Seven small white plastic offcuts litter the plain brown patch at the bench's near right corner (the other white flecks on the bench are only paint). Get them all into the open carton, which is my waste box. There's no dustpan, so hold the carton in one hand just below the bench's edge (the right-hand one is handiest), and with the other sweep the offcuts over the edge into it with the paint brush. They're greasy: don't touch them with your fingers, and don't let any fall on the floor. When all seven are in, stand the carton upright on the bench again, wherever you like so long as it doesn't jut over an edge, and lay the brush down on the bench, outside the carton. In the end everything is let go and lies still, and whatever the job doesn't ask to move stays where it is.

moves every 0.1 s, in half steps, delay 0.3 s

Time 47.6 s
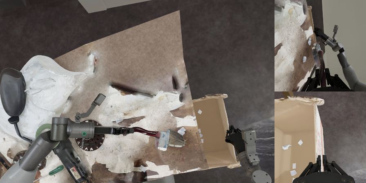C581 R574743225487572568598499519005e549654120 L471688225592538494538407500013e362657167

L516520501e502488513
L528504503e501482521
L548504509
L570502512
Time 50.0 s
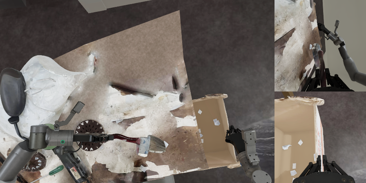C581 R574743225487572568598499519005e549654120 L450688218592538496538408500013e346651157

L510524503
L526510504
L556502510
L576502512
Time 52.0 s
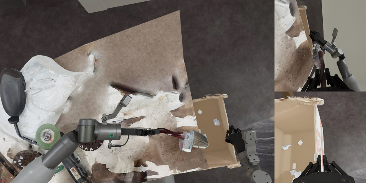C581 R574743225487572568598499519005e549654120 L493690224592538495538408500013e375658173

L484502491
L494502498
hold
hold
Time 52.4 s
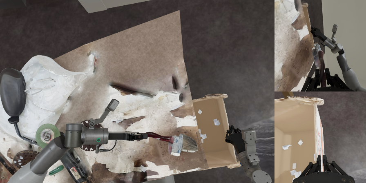C581 R574743225487572568598499519005e549654120 L483689220592538495538408500013e367659167

hold
R510500503 L499500497500498500490
R520500504 L499502496499496497490
R541498511 L495510490499494496490
R558494517 L492514485499492496490
R575494520 L490518478500488494490
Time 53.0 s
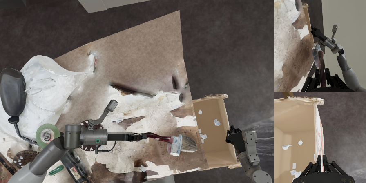C581 R576743225487572568598499519005e549654121 L483689220593538496538407500013e366660166

R584496521 L492518474501486490490
R573486528 L491522470499486489490e487528435
R561476532 L491520470499486491490e489526436
R535448549 L490518472499484491490
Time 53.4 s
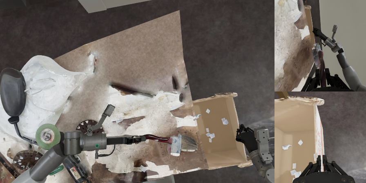C581 R588743227487572568598499519005e553653128 L482691217594534504534406502013e364663159

R518428561 L490520472499484491490
R499400575 L491522470499486491490
R489386580 L491522470499488491490
R485378586 L493520477499490491490
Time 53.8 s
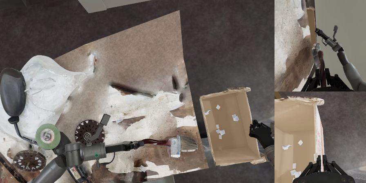C581 R598737234488573568598500518005e558651137 L480695212595527514527404505013e361668147

R484378587 L496520480500492494490
R482378587 L500520485499494496490
R477374589 L502520488
R470374585 L502518492500498500490
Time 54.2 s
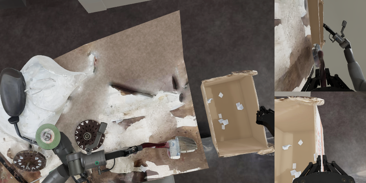C581 R596715250487573567598500518005e563645140 L478699207595521523520402507013e359669138

R463372581e514476549 L504516495
R450376570e509480545 L506510496
R439378566 L505506497499500497490
R419404556 L505502497
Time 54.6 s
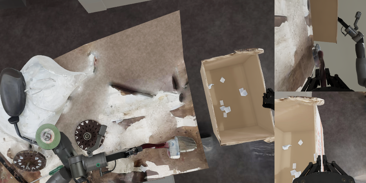C581 R591692266488573567598500518005e567640147 L478702206595520525519402507013e359670135

R406424545 L503504497
R385454532 L503502497
R374474525 L503500497
R375488516 L503500497
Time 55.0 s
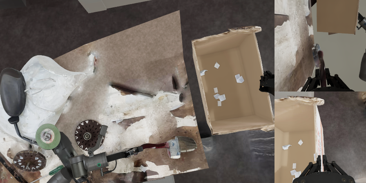C581 R578672277488573567598499518005e568638155 L478703206595519525518402507013e360670135

R386490516e488514519 L503500497
R401490514e506486513 L503500497
R420498506 L503500497
R422498506 L503500497
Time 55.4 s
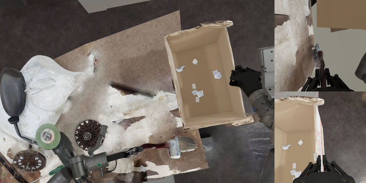C581 R554668281488573568598500518005e563645160 L478703206595519525518402507013e360670135

R415496510e494498525 L503500497
R410494511e490500532
R410494511
R406496512
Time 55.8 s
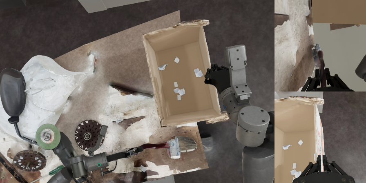C581 R537669282488573568598500518005e562645164 L478703205595519525518402507013e360670135

R402500510e466522540
R417512509e476512530
R430522507
R453532504
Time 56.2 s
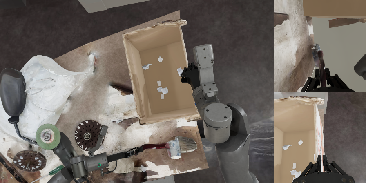C581 R519670284488573568598499518005e557648170 L478703205595519525518402507013e360670135

R466532502e506488506
R485528501e522474505
R497522501
R501510503
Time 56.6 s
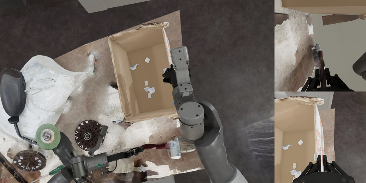C581 R506675285487572568598500519005e553651173 L478703205595519525518402507013e360670135

R499504502e517474506
Re517474506
R506500502
R503498503
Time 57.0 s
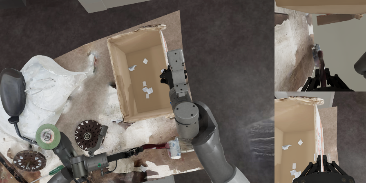C581 R505679285487572568598500519005e556648173 L478703205595519525518402507013e360670135

R503498503
R503498503
hold
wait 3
R502500501500500500540 L500500500500500500533
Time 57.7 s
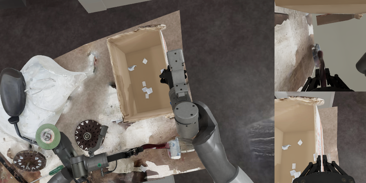C581 R505680285487572568598500519005e558645174 L478703205595519525518402507013e360670135

R500500500500500500540 L500500500500500500533
R501502498500500500532 L500502500500500500526
R501502498498500499512 L500502500500500500508
hold
hold
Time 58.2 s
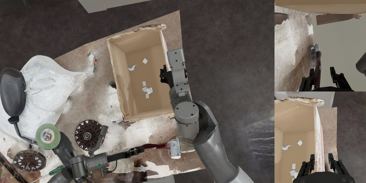C581 R505679285487572568598499519037e558645174 L478703205595519525518402507040e360670135

R499506497
R499506497
R499498497502500501500 L499504502501498503500
R499490497 L500506500501500504500
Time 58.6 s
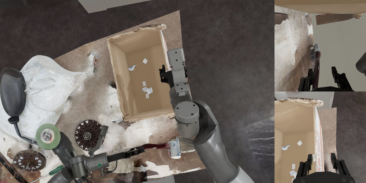C581 R505679286488572568598499519044e558645174 L479703205595519525518402507044e360670135

R502470494508500502500 L501512498498500508500
R502454494512500502500e529468488 L500516500496500511500
R502448492512500502500e532462487 L494514504498500512500
R505444491513500500500 L489512507499500510500
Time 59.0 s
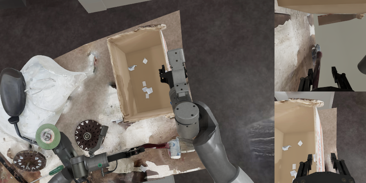C581 R505677285487571569598500519044e558645174 L478705205594522526520402508044e360670135

R503444490515500500500 L477506513
R502448492514498502500 L467500519
R502464492508498501500 L453496521
R502476494504500499500 L446492516
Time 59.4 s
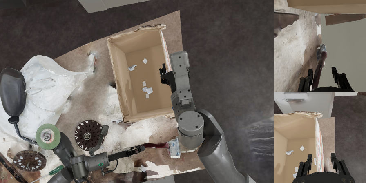C581 R506666284486564576598500518044e563639171 L477708206592529525527404509044e359670136

R499490497 L443472507
L444452499
L451428490e460476468
L457414482e461474464
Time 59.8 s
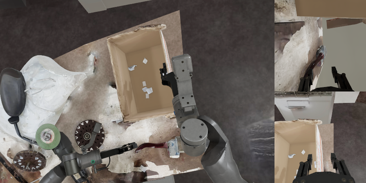C581 R506659283486560579598499519044e565637169 L469706208592529525527404510044e355667135

L471428484
L478454491
L489478496
L494494500
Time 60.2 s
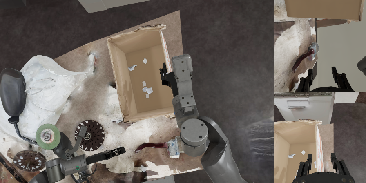C581 R506659283486559579598499519044e565637169 L460692205592529525527404510044e347662130

hold
L496500501
L496500501
L497500503
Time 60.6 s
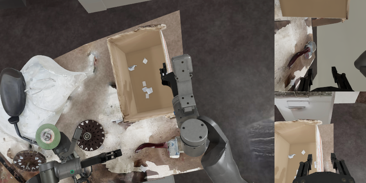C581 R506659283486559579598499519044e565637169 L458688204592529525528404509044e344660129

L497500503
hold
L497500503
hold
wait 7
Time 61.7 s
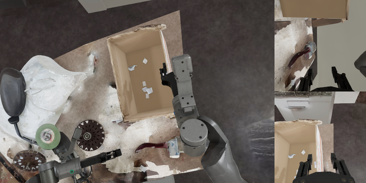C581 R506659283486559579598499519044e565637169 L458688205592529525528404509044e344660129

hold
hold
hold
hold
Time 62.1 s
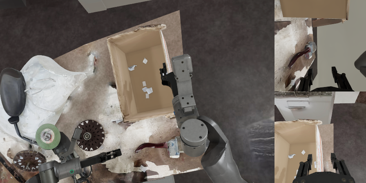C581 R506659283486559579598499519044e565637169 L458688205592529525528404509044e344660129

hold
hold
hold
hold
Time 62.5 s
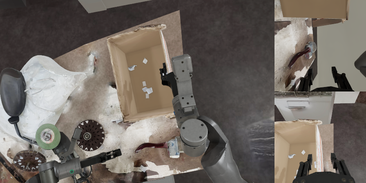C581 R506659283486559579598499519044e565637169 L458688205592529525528404509044e344660129

done
